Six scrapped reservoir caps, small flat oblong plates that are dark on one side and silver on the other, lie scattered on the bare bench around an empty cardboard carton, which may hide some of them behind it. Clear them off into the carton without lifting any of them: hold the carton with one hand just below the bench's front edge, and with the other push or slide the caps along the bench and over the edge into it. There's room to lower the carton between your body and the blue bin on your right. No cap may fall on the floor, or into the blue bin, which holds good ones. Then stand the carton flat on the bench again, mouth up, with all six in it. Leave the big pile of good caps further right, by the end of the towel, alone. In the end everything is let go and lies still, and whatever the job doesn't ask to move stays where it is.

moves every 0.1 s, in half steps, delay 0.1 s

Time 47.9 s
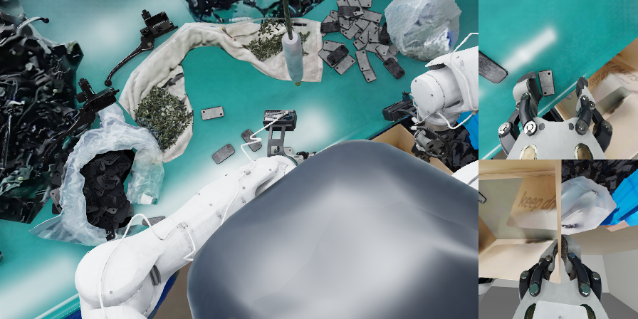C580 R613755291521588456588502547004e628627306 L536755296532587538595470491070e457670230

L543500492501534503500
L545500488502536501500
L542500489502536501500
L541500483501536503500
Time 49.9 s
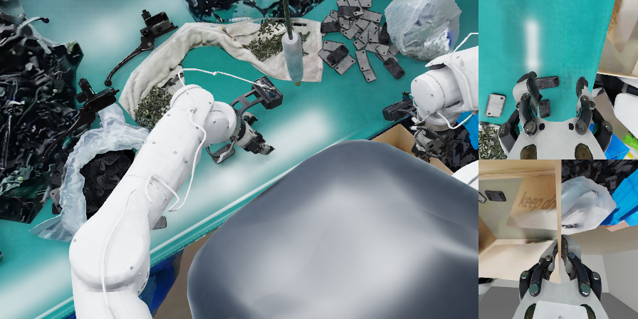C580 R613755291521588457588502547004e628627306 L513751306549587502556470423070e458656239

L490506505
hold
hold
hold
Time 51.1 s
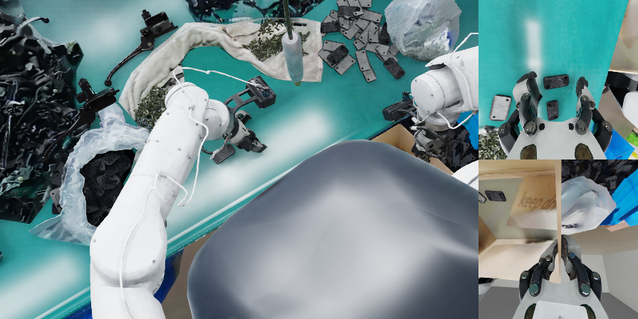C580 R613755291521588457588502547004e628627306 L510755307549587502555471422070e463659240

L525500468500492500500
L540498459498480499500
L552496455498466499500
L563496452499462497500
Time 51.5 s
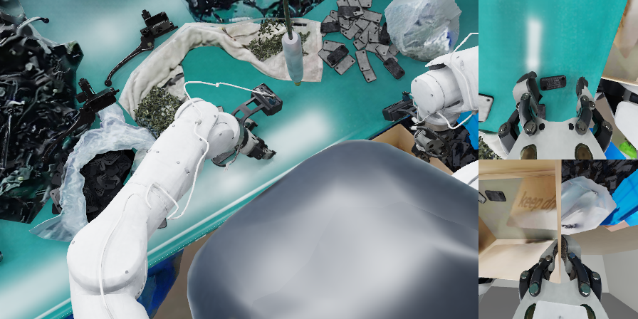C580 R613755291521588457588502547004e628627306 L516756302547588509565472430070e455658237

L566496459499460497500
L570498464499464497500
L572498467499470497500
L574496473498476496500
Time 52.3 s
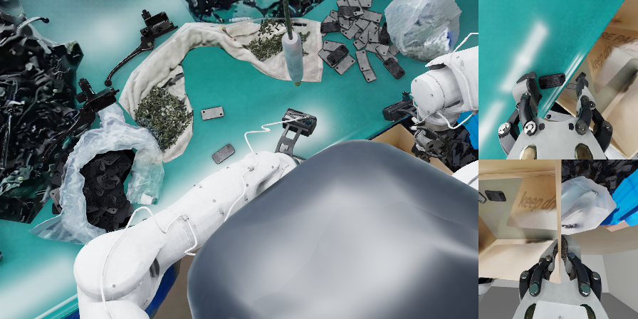C580 R613755291521588457588502547004e628627306 L541755292540587528588472463071e457667233

L569498480498496499500
L556500486
L547500489
L503484499500496500500
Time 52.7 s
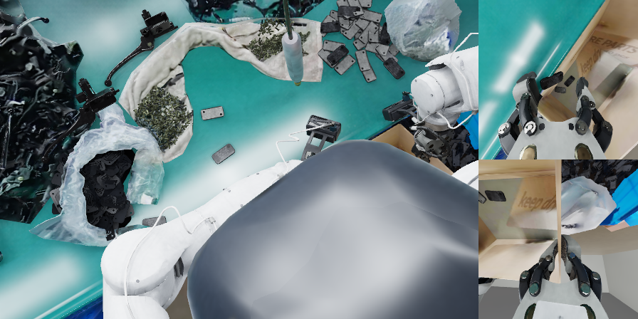C580 R613755291521588457588502547004e628627306 L554755288540587529589471466071e464670234

L468464506500494500500
L413470519500476500500
L382486523500458500500
L362498520500450500500
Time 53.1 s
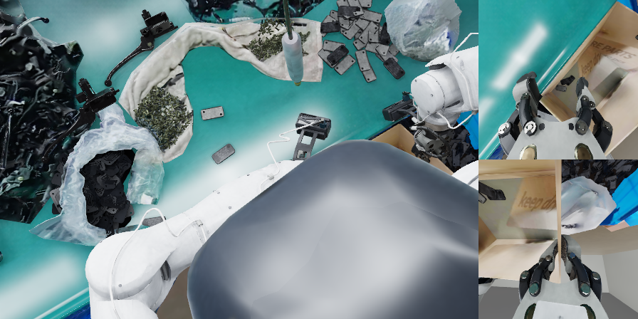C580 R613755291521588457588502547004e628627306 L544751290536587533593471477071e458669231

L368496519499448497500
L366496518499448497500
L366496518500448500500
L366498518500448500500
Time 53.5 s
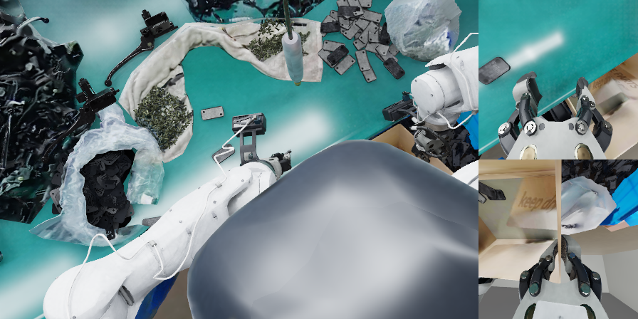C580 R613755291521588457588502547004e628627306 L516750294521587544595471512071e445672219

L370498520499450497500e464504452
L397506514499460497500e475500468
L424512512500472500500
L465510504500486500500
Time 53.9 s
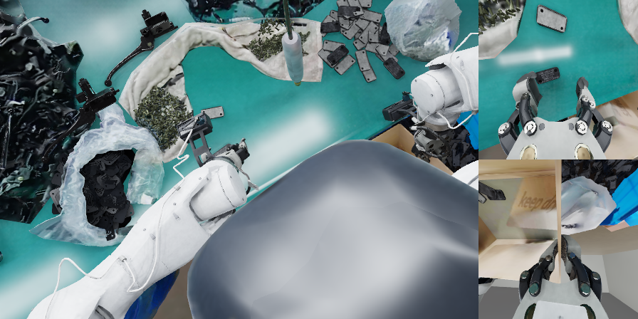C580 R613755291521588457588502547004e628627306 L494751297507587549587470540071e439674211

L486506500
hold
hold
hold
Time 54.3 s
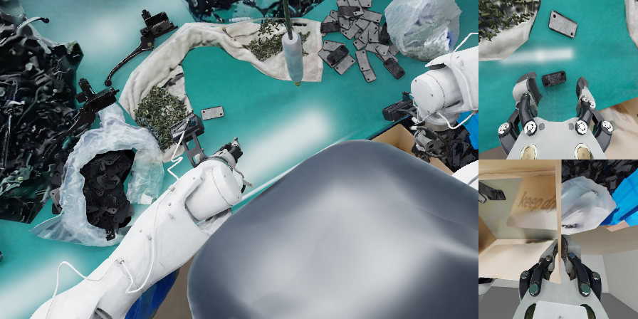C580 R613755291521588457588502547004e628627306 L491752297505587549585470544071e438675210

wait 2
L496512500
L492526497
L500520500
L511508505
L528500520500512500500
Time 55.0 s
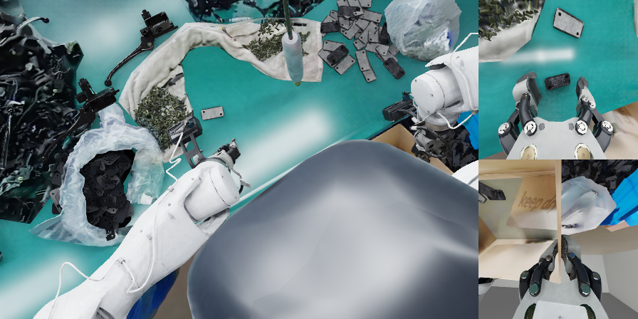C580 R613755291521588457588502547004e628627306 L490755298505587549585470544071e439675210

L538500526500522500500e509470550
L549498531499534502500e512458564
L559498530501542503500
L564500526501546503500
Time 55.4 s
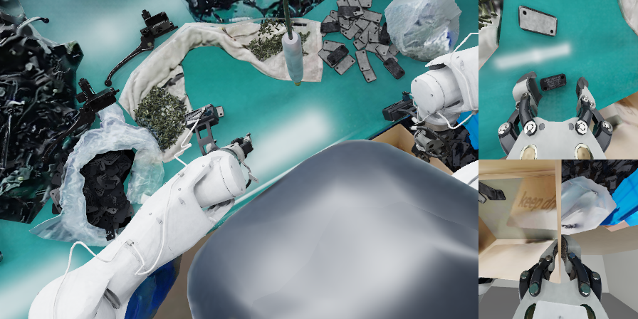C580 R613755291521588457588502547004e628627306 L500755303515587547591470528071e442670219

L563500520501548503500
L564500511501548503500
L562500506501548503500
L567498499501548503500
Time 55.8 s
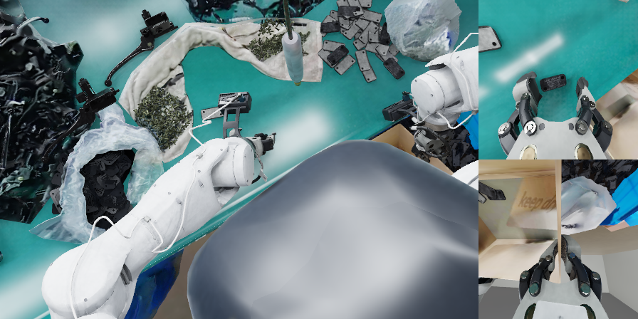C580 R613755291521588457588502547004e628627306 L514755306530587539595469496071e448665228

L567500495501546503500
L567500487501540503500
L564500484501538503500
L566500478499534502500e541486525
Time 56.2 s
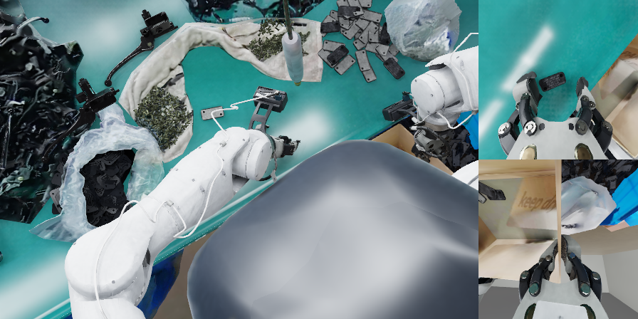C580 R613755291521588457588502547004e628627306 L528755304540587529589470466071e456662235

L564500476500530500500
L563500471502528501500
L561502470501524503500
L564500465499520502500
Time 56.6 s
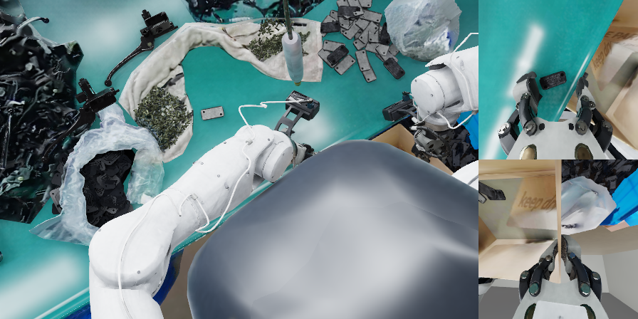C580 R613755291521588457588502547004e628627306 L541755299545587520580470448071e463661239

L566500463500518500500
L563502459500516500500
L561502458500514500500
L552500462500508500500e521522492
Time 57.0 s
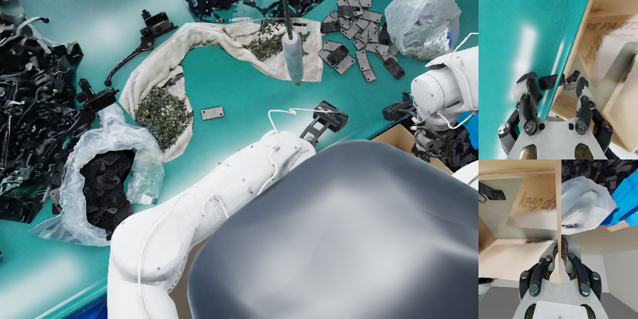C580 R613755291521588457588502547004e628627306 L553755293547587515574471439071e469661240

L543500468e516526489
L511480490
L475462513498498499500
L420470542500482500500
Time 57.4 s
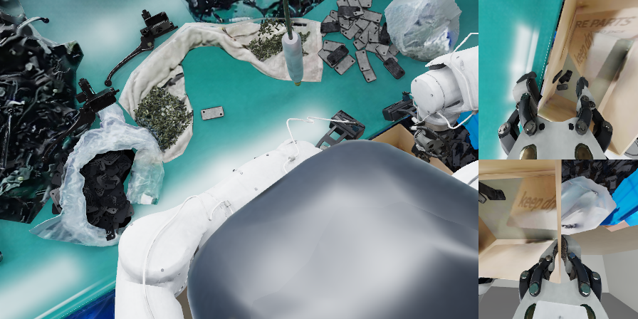C580 R613755291521588457588502547004e628627306 L559753289547587514572470438071e470664239

L384488557502468501500
L366498563501462503500
L369496562500462500500
L370494560500462500500
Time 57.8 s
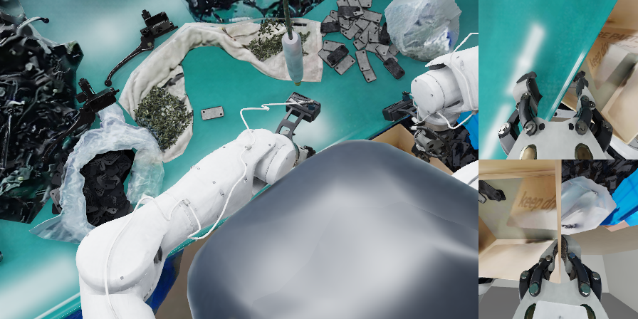C580 R613755291521588457588502547004e628627306 L536751299543587523584471455071e457661236

L366496563500462500500
L368496564500462500500
L363498565502460501500
L365496564502460501500
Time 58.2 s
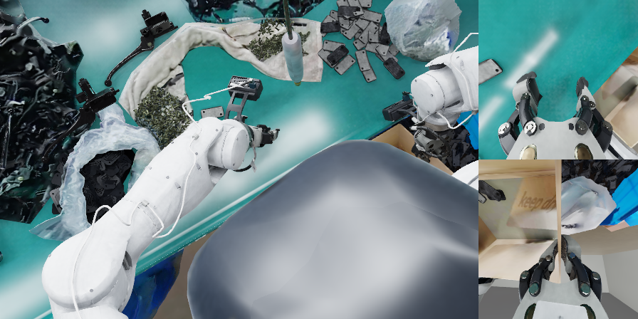C580 R613755291521588457588502547004e628627306 L510750311535587534593470479071e448660232

L366496563500460500500
L395504550500470500500e496490502
L423514537501478503500e505494508
L462512516501492503500
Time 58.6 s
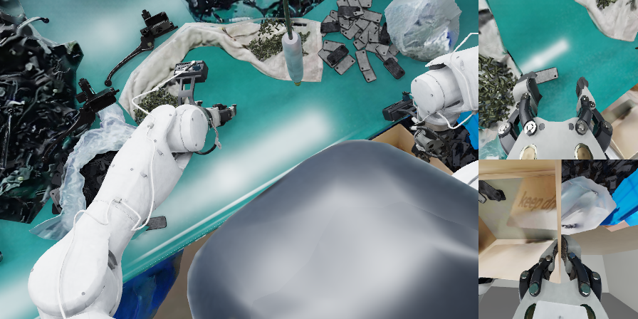C580 R613755291521588457588502547004e628627306 L487751322526587542595470503071e445659230

L491502504
hold
hold
hold
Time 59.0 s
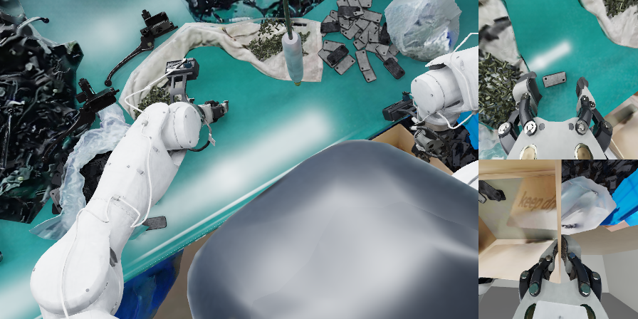C580 R613755291521588457588502547004e628627306 L484752323525587543595470504071e446659231

L498514499
L494528501
L503524502
L515508502
L533500507500514500500
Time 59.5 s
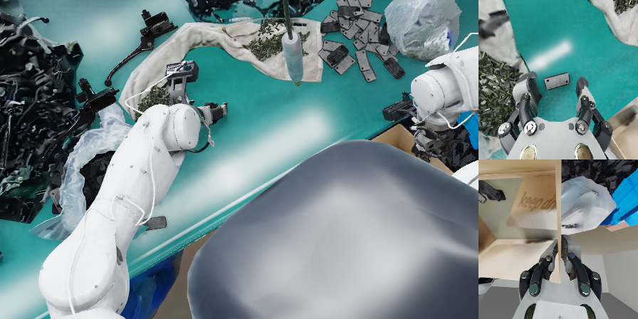C580 R613755291521588457588502547004e628627306 L484755324525587542595470505071e448661232

L547500508500526500500
L561500505499538502500
L567500499501546503500
L569500491501548503500
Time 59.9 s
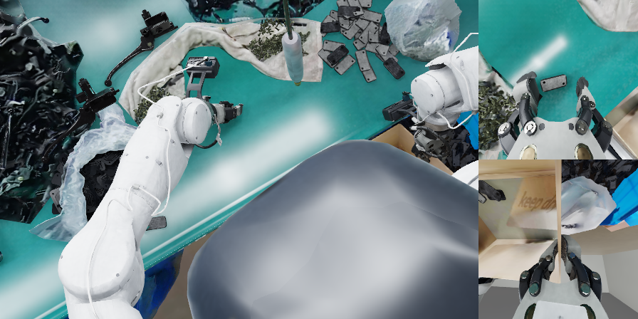C580 R613755291521588457588502547004e628627306 L495755324534587536594470484071e455661235

L566502485499546502500
L565500479500544500500
L565502475502540501500
L563502467499536502500
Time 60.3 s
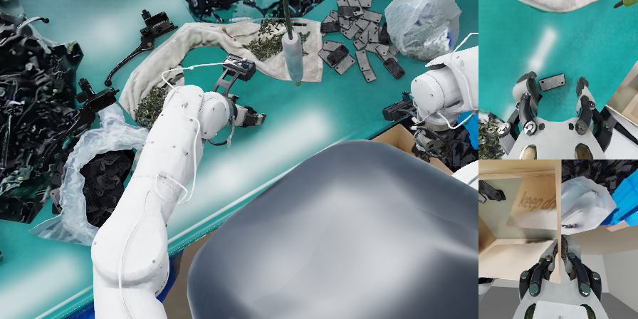C580 R613755291521588457588502547004e628627306 L509755321544587523584470454071e464660240

L566502463499534502500
L564500462500528500500
L563500457500524500500
L563500452500522500500
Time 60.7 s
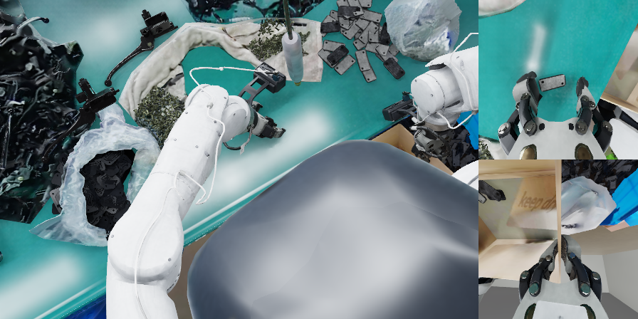C580 R613755291521588457588502547004e628627306 L521755314547587513572471437071e469660241

L561500451500520500500
L560500450500516500500
L557500451500512500500
L555498450500506500500
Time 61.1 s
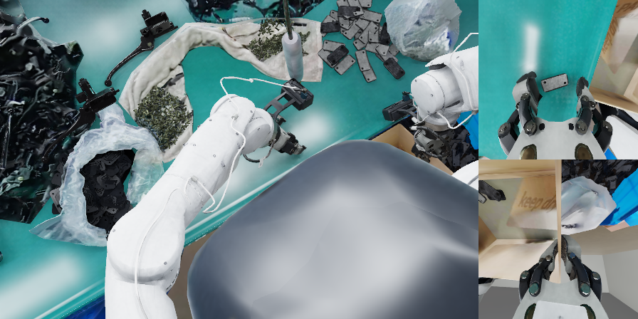C580 R613755291521588457588502547004e628627306 L533755305548587507564471429071e468660241

L556498448
L556498448500498500500
L558500449500494500500e494522487
L560500450498486499500e494530482
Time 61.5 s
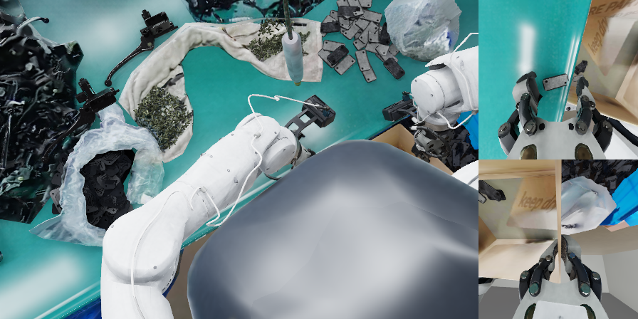C580 R613755291521588457588502547004e628627306 L544755295547588508565472429071e467660240

L563498452498476496500
L557498458499486497500
L548498464
L508480486500496500500
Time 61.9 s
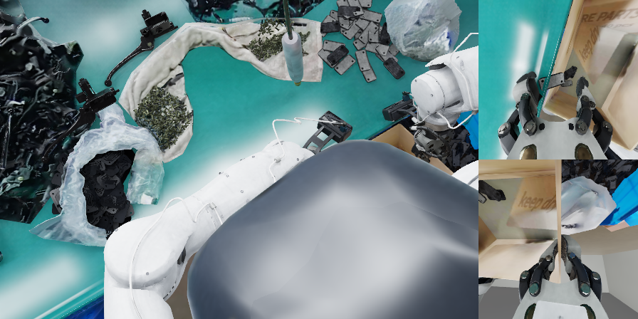C580 R613755291521588457588502547004e628627306 L554755287547587513573471438071e466665237

L473460502500492500500
L419468497500472500500
L392482480501456498500
L381492461500450500500
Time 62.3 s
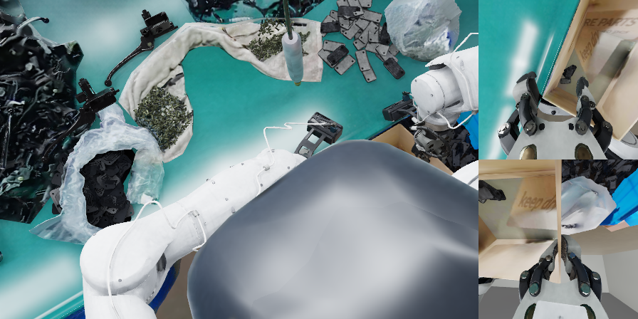C580 R613755291521588457588502547004e628627306 L545750286544587520581471449071e456664234

L387488458501448498500
L389490454499448497500
L387492455498448499500
L387490458499448497500
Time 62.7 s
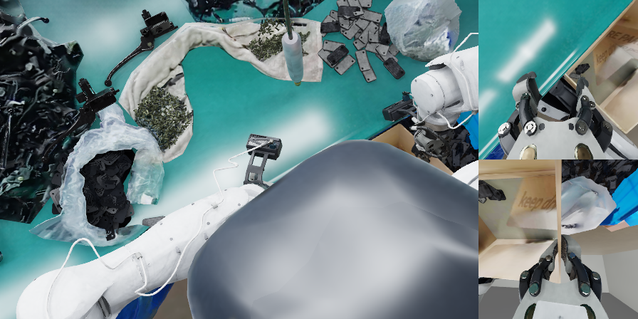C580 R613755291521588457588502547004e628627306 L520749278533587536594472483071e437666217

L386490460499448497500
L383492457498446499500e453498398
L386492460499446497500e464494400
L383492460500448500500
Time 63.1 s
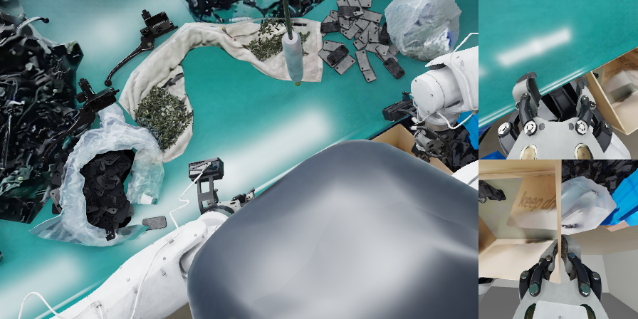C580 R613755291521588457588502547004e628627306 L496747270517587546594471520071e426667196

L382494459500448500500
L383494460501446498500
L382494459500446500500
L383494460498446499500e498484423
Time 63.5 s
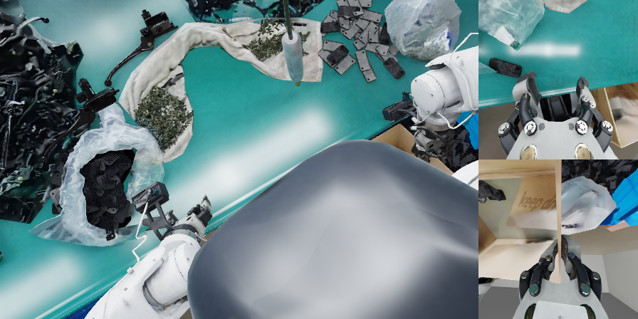C580 R613755291521588457588502547004e628627306 L472746262499587549579471554071e423666175

L387492462500448500500e497478437
L423514476502466501500
L459536486500482500500
L486532492498494499500
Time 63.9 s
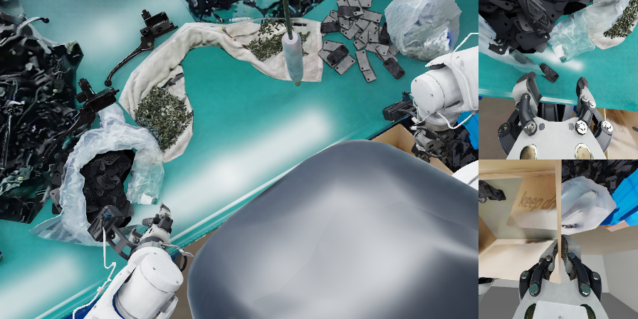C580 R613755291521588457588502547004e628627306 L453747255485587547560470575071e423664164

L496510500
hold
hold
L502506501
L502512501
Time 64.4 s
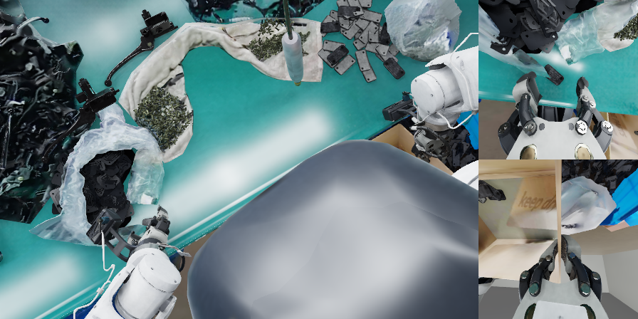C580 R613755291521588457588502547004e628627306 L452750255484587546558471576071e424665164

L501516498
L501518498
L501518498e493496515
L501516498e492494516
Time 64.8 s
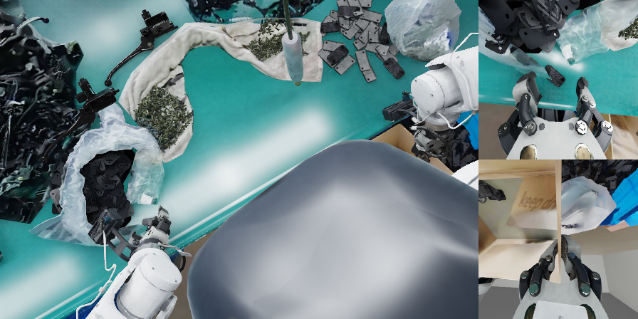C580 R613755291521588457588502547004e628627306 L452753254484587546558470576071e424666164

L497512501
L496508502
L500504507
L506500513
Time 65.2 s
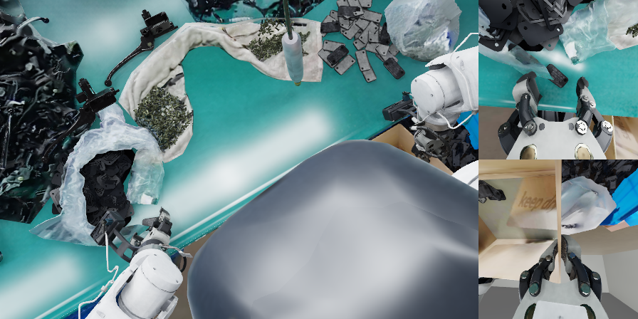C580 R613755291521588457588502547004e628627306 L452755254484587546558471576071e423665166

L506500513e495496523
L501500513e491492525
L498500515
L498500518
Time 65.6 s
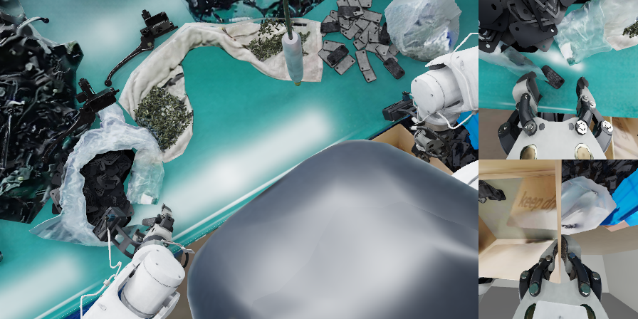C580 R613755291521588457588502547004e628627306 L453755256484587546558471576071e423665169

L498500518
L500500500
L500500500
hold
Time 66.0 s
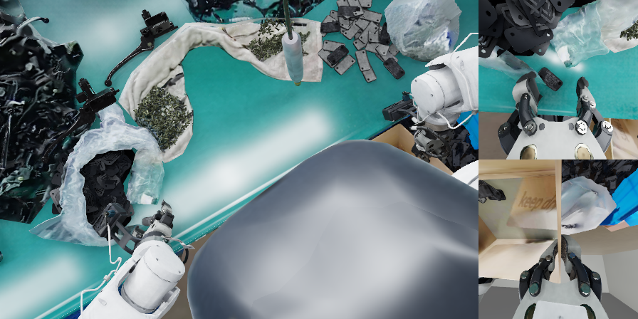C580 R613755291521588457588502547004e628627306 L453755258484587546558471576071e423665171

hold
hold
L500500507
L500498512
L499498516
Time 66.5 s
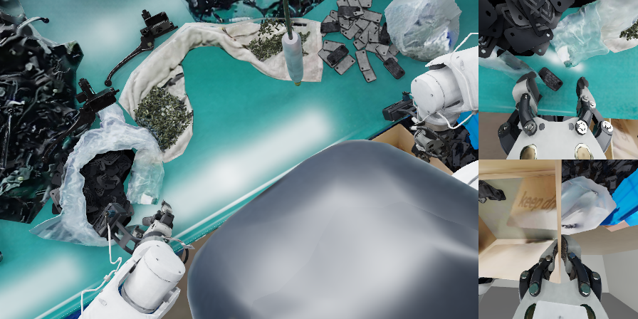C580 R613755291521588457588502547004e628627306 L453755258484587546559471576071e422665171

L499498516e494492525
L500500500
L500500500500500500500
hold
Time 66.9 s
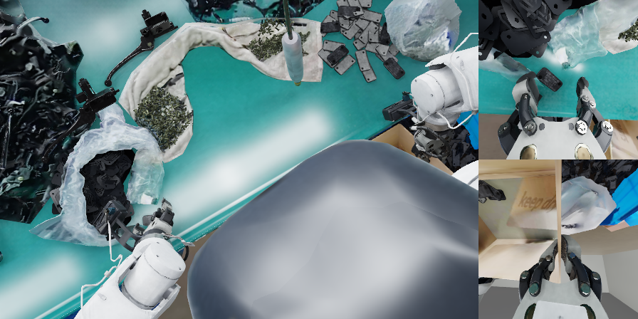C580 R613755291521588457588502547004e628627306 L453755259484587546558471576072e422664173

hold
hold
hold
L502498508500506500500
L504498517502510501500
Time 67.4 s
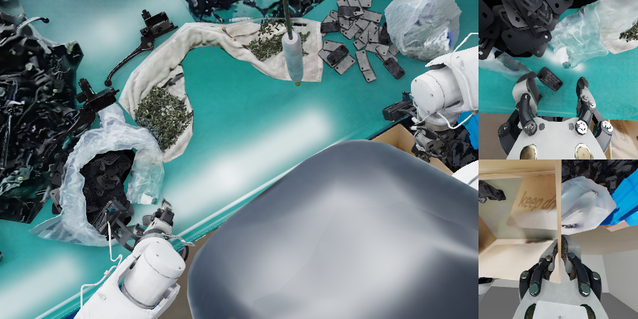C580 R613755291521588457588502547004e628627306 L453755259484588545559471576071e422664174

L504496519504510500500
L505496522503510499500
L505498522502512501500e489478533
L507498523502512501500e488478535
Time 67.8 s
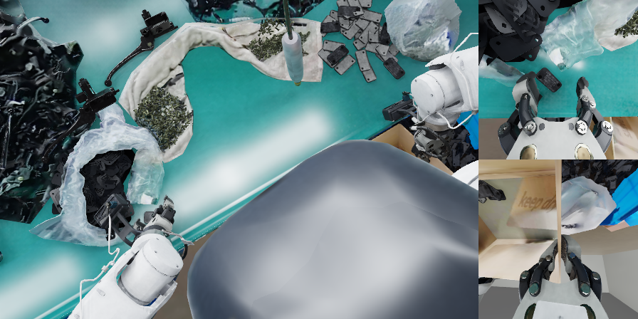C580 R613755291521588457588502547004e628627306 L454755261487588546564472572072e421663176

L500500500500500500500
L500500500500500500500
hold
hold
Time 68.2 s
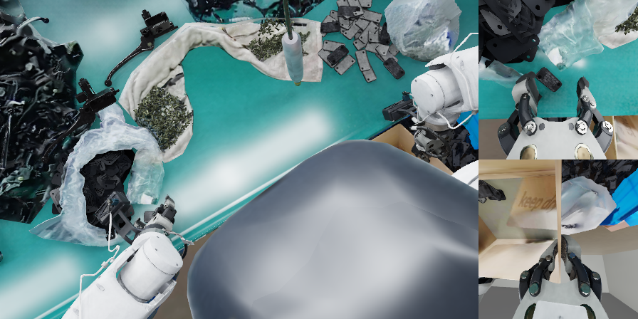C580 R613755291521588457588502547004e628627306 L454756261488589545566473571073e419660179

hold
hold
L500494500506500499500
L498490499508500498500
L498494496
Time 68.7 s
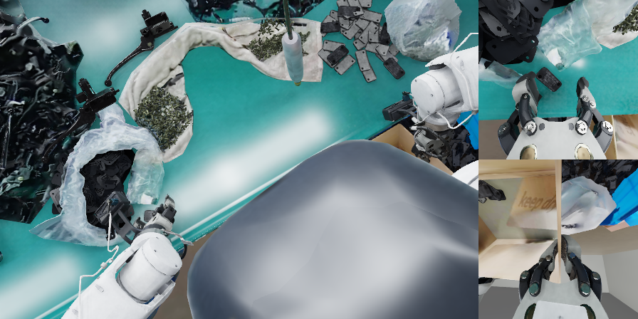C580 R613755291521588457588502547004e628627306 L454755262489588547566471570072e419660179

L500502496
L505502503500502500500e497492517
L505502510e495490523
L501498517501504503500
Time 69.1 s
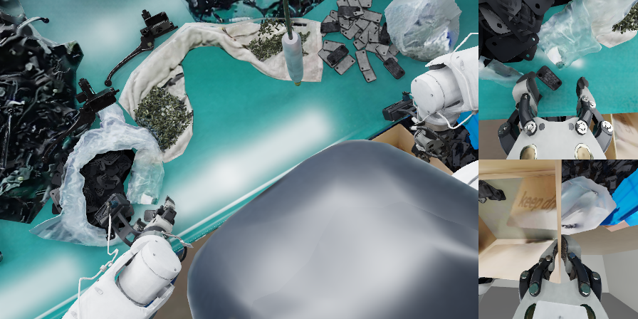C580 R613755291521588457588502547004e628627306 L455755261490587547566470569071e419659179

L500498512
L501498510
L503498514502504501500
L503498518e496488526
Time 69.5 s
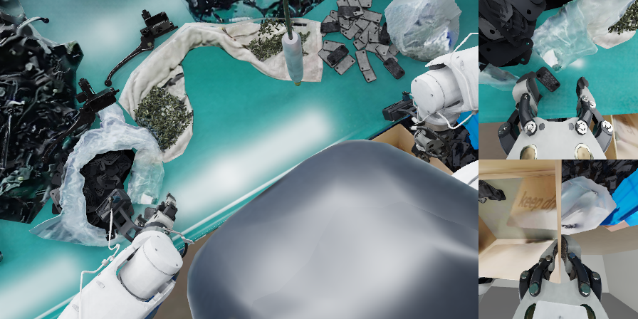C580 R613755291521588457588502547004e628627306 L455755263490588547567471568071e419658182

L503498518e496486526
L500500500500500500500
hold
hold
